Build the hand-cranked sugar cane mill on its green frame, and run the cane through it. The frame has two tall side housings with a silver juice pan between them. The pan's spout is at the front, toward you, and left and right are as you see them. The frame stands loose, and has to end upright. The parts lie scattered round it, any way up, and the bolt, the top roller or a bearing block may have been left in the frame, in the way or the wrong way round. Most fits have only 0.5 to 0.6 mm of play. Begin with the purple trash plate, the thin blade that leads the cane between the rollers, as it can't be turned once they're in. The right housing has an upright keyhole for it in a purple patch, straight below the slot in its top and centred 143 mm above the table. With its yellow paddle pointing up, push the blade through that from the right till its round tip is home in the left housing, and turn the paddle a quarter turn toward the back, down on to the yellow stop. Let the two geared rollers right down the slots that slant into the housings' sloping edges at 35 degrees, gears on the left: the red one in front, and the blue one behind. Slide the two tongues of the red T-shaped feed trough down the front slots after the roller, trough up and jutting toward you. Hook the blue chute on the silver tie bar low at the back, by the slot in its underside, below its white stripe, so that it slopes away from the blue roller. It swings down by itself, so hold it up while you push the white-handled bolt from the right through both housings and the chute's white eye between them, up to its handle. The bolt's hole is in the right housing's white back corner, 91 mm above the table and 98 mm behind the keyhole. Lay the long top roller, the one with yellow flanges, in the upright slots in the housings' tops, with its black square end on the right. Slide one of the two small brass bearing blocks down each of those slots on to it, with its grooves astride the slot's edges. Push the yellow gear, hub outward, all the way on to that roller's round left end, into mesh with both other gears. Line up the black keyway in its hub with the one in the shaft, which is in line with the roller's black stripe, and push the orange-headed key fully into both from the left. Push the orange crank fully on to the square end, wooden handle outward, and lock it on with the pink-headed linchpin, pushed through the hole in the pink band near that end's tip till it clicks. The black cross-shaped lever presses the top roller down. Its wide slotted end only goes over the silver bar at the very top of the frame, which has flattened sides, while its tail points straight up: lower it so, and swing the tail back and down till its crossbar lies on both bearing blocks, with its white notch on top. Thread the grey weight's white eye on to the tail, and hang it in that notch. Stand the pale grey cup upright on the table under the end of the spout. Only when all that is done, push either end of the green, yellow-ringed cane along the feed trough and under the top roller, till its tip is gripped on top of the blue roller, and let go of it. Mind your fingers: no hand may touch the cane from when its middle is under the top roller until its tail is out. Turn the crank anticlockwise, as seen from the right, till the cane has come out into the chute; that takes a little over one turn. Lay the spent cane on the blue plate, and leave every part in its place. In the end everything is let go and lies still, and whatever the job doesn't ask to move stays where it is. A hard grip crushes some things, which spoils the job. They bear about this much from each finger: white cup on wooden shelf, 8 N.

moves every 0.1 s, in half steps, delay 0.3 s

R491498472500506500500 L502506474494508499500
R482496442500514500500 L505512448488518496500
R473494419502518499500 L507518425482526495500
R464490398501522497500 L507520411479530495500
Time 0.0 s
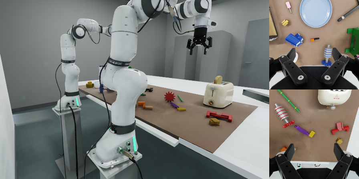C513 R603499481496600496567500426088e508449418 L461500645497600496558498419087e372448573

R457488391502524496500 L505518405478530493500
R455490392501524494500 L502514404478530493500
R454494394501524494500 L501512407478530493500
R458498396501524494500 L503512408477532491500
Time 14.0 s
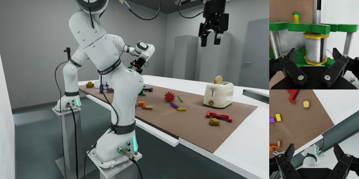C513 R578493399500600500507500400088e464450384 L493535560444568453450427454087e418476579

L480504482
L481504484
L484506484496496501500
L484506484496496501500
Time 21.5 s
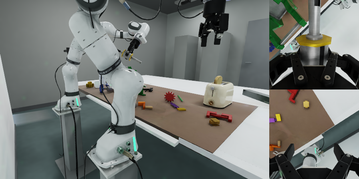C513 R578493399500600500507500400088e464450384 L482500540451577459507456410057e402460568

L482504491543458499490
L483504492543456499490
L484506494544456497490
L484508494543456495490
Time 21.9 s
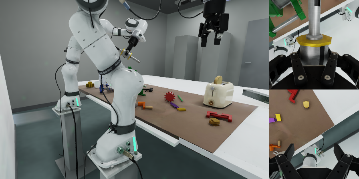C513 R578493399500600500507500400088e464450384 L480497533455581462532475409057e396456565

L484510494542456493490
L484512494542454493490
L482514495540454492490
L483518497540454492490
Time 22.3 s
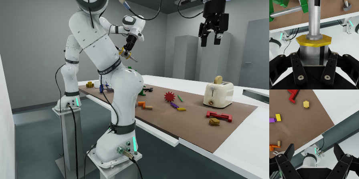C513 R578493399500600500507500400088e464450384 L478497529460586468552492415057e391453562

L484522494539454490490
L484526494538454488490
L485532493537454487490
L485536496536454485490
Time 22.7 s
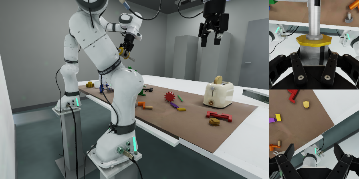C513 R578493399500600500507500400088e464450384 L476497525465589472569505427057e386451560

L485544496536454485490
L483552497536454482490
L483562497535454481490
L483572497532452480490
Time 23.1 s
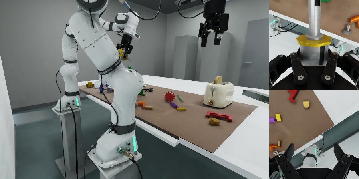C513 R578493399500600500507500400088e464450384 L474501519471593478586515451057e379449557

L484582501530456480490
L486590505527460479490
L490574514524472481490
L492574517521478481490
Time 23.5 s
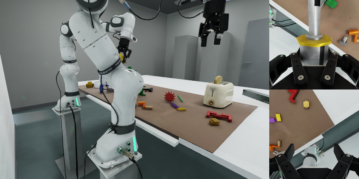C513 R578493399500600500507500400088e464450384 L472510513478596484595518476057e372447556

L495576521521480481490
L496576519518482480490
L496582519518484480490
L495586518518486480490
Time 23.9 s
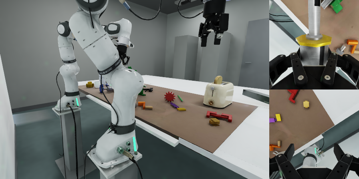C513 R578493399500600500507500400088e464450384 L470523510483598488598517495057e368447554

L498588518518486480490
L499560520515492483490
L499560520515494483490
L504564519514492481490
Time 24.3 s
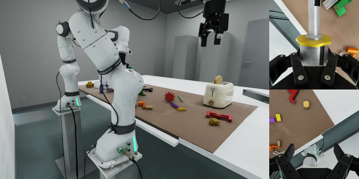C513 R578493399500600500507500400088e464450384 L469536508486599490599514507057e366447553

L507578517514490481490
L504564517513496484490
L506570515513496484490
L509570513513496484490
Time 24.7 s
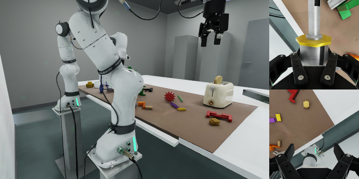C513 R578493399500600500507500400088e464450384 L467547507490599492598511515057e366447553

L514570510511496485490
L511566509513498487490
L514546510511502488490
L515536511509506489490
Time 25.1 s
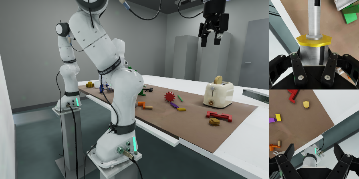C513 R578493399500600500507500400088e464450384 L466558507493600494597508523057e367447552

L518528512508508487490
L516526513508508487490
L516524513508508487490
L513522513508508487490
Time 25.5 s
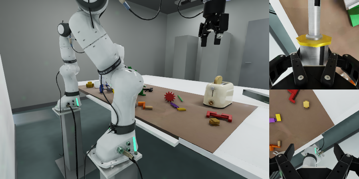C513 R578493399500600500507500400088e464450384 L465565506493600495596508527057e371447552

L513520513508508487490
L513520513508508487490
L513520513506510488490
L513514513508510490490
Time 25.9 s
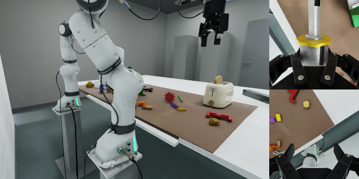C513 R578493399500600500507500400088e464450384 L466569506494600495596507528057e373448552

L513508513508510490490
L515504511506510488490
L515500511508510487490
L515498511508510487490
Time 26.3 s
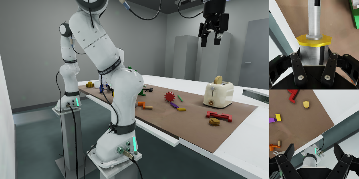C513 R578493399500600500507500400088e464450384 L466572506494600495595507529057e374448552

L515498511506512488490
L511498509506510491490
L506498508505508494490
L502498506502504496490
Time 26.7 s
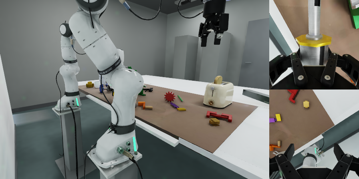C513 R578493399500600500507500400088e464450384 L466572506495600496596506529057e375448552

L498498504
L498498504
L498496504
L498494504
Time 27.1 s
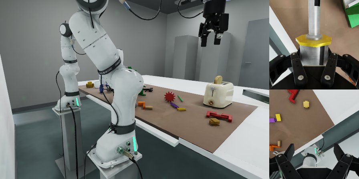C513 R578493399500600500507500400088e464450384 L468573507499600499597502525057e375448552

L499494503
L499494503
L498494504
L498496504
L497498502
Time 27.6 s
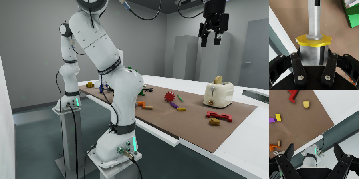C513 R578493399500600500507500400088e464450384 L468573507499600498597501525057e375448552

hold
hold
hold
hold
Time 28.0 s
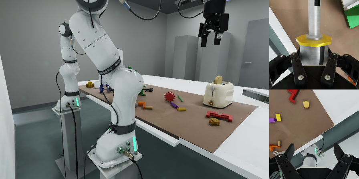C513 R578493399500600500507500400088e464450384 L468572508500600499597501525057e374448552

hold
L502510499
L502520499
L502526499
L503524498
L507526495499500498490
L511528495
L513532494
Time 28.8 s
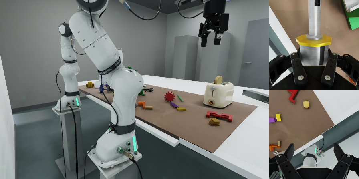C513 R578493399500600500507500400088e464450384 L467573508499600499597501525057e374448552

L513534494
L513534494
L513528494
L514524495
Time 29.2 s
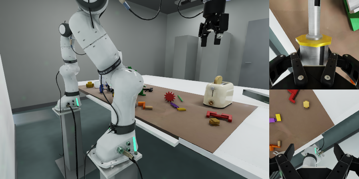C513 R578493399500600500507500400088e464450384 L466575509500600499597500525057e374448552

L515520494
L515518494
L515516494
L514516493
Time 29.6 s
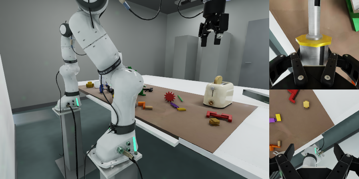C513 R578493399500600500507500400088e464450384 L466577509500600498597501525057e375448552

L513516494
L510512493
L508506494
L507498495
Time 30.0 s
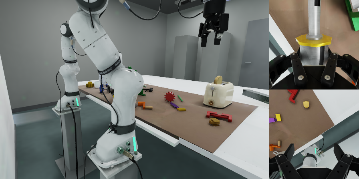C513 R578493399500600500507500400088e464450384 L467578509500600499597500524057e376449552

L506494498
L501494502
L497496502
L495498503
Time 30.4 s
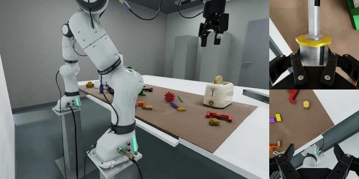C513 R578493399500600500507500400088e464450384 L468579508500600498597501525057e379449553

L493498505
L493504505
L493508505
L495514503
L495518503
L495522503
L496524501
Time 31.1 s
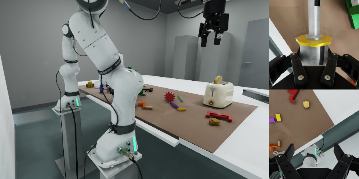C513 R578493399500600500507500400088e464450384 L469579508500600498597500525057e379449553

L497520499
L500516500
L500510500
L500508500
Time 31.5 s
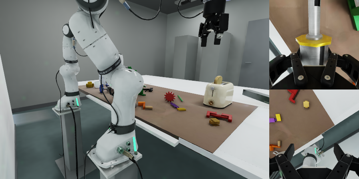C513 R578493399500600500507500400088e464450384 L468581508499600499597501525057e380450553

L500506500
L500506500
L500506500
L498506501
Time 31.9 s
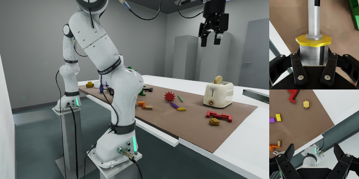C513 R578493399500600500507500400088e464450384 L468582508499600499597501525057e381450553

L498504501
L498504501
L498504501
L498502501
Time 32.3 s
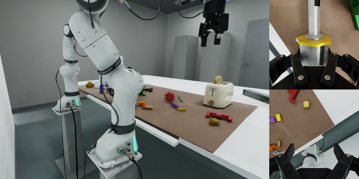C513 R578493399500600500507500400088e464450384 L468582508500600499597500525057e381450553

L500498500
L500498500500500500526
L500498500500500500526
L500498500500500500526
L498500501500500500519
L495500503501500502507
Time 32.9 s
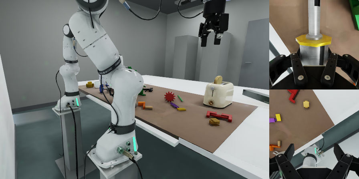C513 R578493399500600500507500400088e464450384 L468582508500600499597500525060e381450553

L495500503
L495500503
L495500503
L495500503
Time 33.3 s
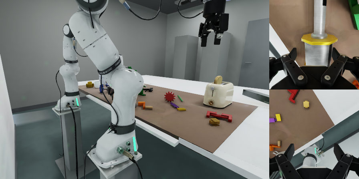C513 R578493399500600500507500400088e464450384 L469582507501600498597500525083e381450553

L495500503
L495500503
L497500502
R505510528500488500474 L498480501
R507522556500476500474 L498460501
R509526569500470500475 L500450500
R508538582501464502491 L494430509499502498500
R506544586501460502500 L486418519497504499500
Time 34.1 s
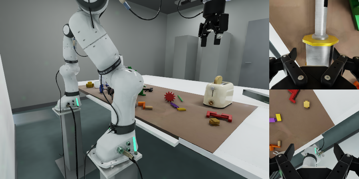C513 R578493400500600500509500400079e464450384 L468582508500600499597500525083e380450553

R501542579504464502500 L482420520496506501500
R497544577504464502500 L471428539494512502500
R494542572506466501500 L461440553493516500500
R494544572506466501500 L450452566493518500500
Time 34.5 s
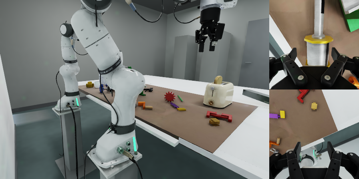C513 R580497411500600498525499403062e468449383 L468574510500600501597499525083e374448552

R491536557506472501500 L455466555493514500500
R489538558507472503500 L451466556493514500500
R490540560507470503500 L449464557493516500500
R492544569507468503500 L447460563493520500500
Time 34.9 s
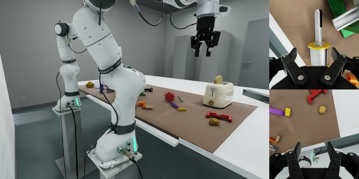C513 R581502421499600498540499409062e470449383 L464565518500600502598500520083e363447553

R491538557504474502500 L456466549492516498500
R489542558504472502500 L455462551492516498500
R490544560505470504500 L451462553492516498500
R489548566505468504500 L449460560492520498500
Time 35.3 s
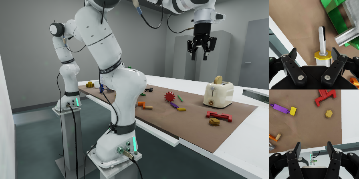C513 R581506429499600499553500415062e472448384 L458560528499600503599501513083e353446553

R489540554505474504500 L456466545491516497500
R487542555505474504500 L455464548491516497500
R486544558505472504500 L454464549491518497500
R487548562507468503500 L450460558492520498500
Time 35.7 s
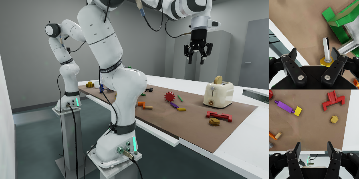C513 R581512437499600499564500423062e475448385 L453556538499600503600501507083e343447554

R486542551505474504500 L460466547491516497500
R485546552505472504500 L457464551492518496500
R484548555505472504500 L456464557495520496500
R484552562507468503500 L453462566495522496500
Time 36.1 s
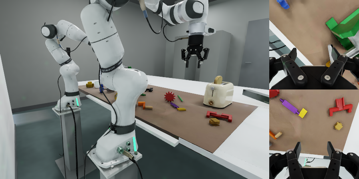C513 R581517444498600499573501432062e478447387 L447551547498600502600502501083e333449554

R485544549505474504500 L461468556498518497500
R483546550505474504500 L460466559497518495500
R483548550505472504500 L458466563499520496500
R482554558505468504500 L454462571499522496500
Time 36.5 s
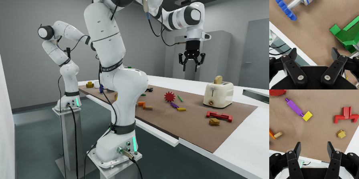C513 R581523452498600499582501443062e481446389 L441546556498600500600502494083e325452555

R481546547505474504500 L462468558499520496500
R482550549505474504500 L460466559497520495500
R482552549505472504500 L457466561498522497500
R481556554505468504500 L454462571498522497500
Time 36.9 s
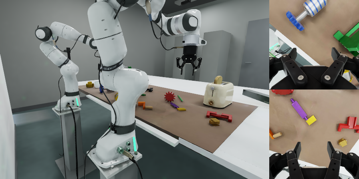C513 R580528458497600499588502453062e484446391 L436542564498600500599502489083e319455554

R482548544505474504500 L464468557498520497500
R480550545503474505500 L464464557498520494500
R480554548505472504500 L463460559499522496500
R479558554505468504500 L458456570499524496500
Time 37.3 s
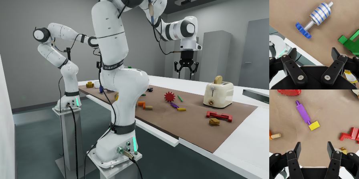C513 R579535466497600498594502467062e488445395 L429537575498600500598502481083e313459554

R479550544505476504500 L468460556498520497500
R478554542503474505500 L466460557497520495500
R478556542505472507500 L464458561498520497500
R475562549505468507500 L460454569499524496500
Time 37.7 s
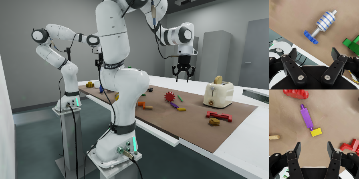C513 R578542473497600498598502480062e491445399 L423532584498600501597502475083e309462553

R478552539505476504500 L468462556499520496500
R477558537505476504500 L466460557498520497500
R476560536505476504500 L465460558498522497500
R473560535503474505500 L464460561498522497500
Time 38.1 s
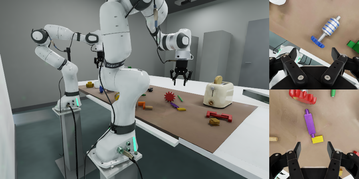C513 R576549479496600498600504494062e494445404 L418527594498600501595502468083e307463553

R474556533503476505500 L468462556498520497500
R478554525503482505500 L481472535499516496500
R482550517505488504500 L491482518499514496500
R484546509505492504500 L497488507499512496500
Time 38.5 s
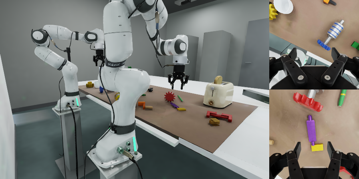C513 R574556485496600497600504506062e497445409 L413523603498600500593502462083e305464552

R483540504505494504500 L498492501501510497500
R482534502505496504500 L498492501501510497500
R483528504505496504500 L498492501501510497500
R483526504505498504500 L498492501499508498500
